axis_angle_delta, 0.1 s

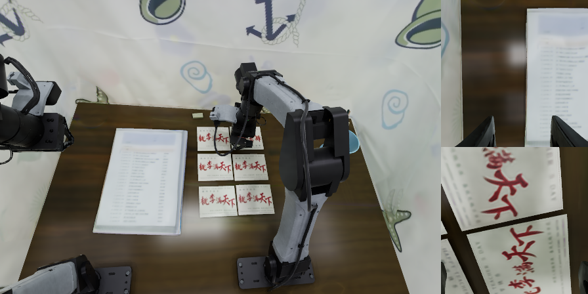R 397 -170 47, 4 3 -100, 98 -21 4, 98. L 274 262 224, 35 -9 -93, -4 -100 8, 41. Camera -3 -5 706, 47 -14 -87, -7 -99 12

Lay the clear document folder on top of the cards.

right position: -2.4 3.4 1.2; rotation: 0.26 0.06 -0.96 16.0; gripper: 9.8
left position: 0.2 -0.9 -3.1; rotation: -0.65 0.68 -0.34 4.3; gripper: 4.0
